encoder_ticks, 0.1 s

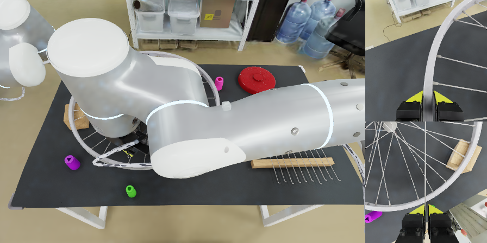R joints 17 -69 42 102 -66 5 129, 409 135 189, 7 2 -100, -50 -86 -6, 4. L joints 3 -45 15 73 31 50 22, 797 388 84, 32 -13 -94, -39 -92 0, 14. Camera 150 15 722, 56 -4 -83, -1 -100 4
2238,1264,2530,3206,1292,2102,3518,4,2085,1540,2221,2878,2400,2612,2301,14

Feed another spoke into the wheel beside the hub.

2277,1217,2512,3154,1285,2109,3545,0,2085,1540,2221,2878,2400,2612,2301,0
